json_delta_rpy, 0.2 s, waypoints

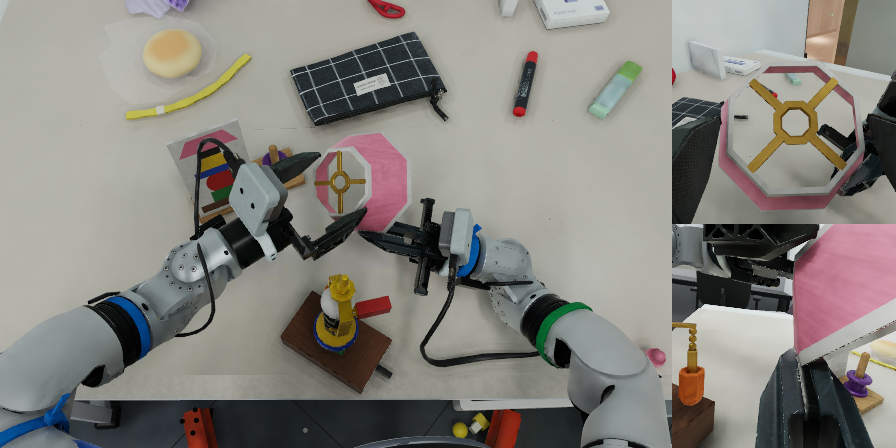R 332 -44 108, 30 93 22, 92 -34 18, 3. L 362 -9 172, 45 -89 0, -89 -45 4, 82. Camera 76 32 671, 43 -7 -90, -15 -99 0

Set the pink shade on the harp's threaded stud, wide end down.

{"right": {"position": {"x": 0.1, "y": 0.1, "z": 0.0}, "grip": 0.00}, "left": {"position": {"x": 0.3, "y": -0.1, "z": 0.0}, "grip": 0.51}}
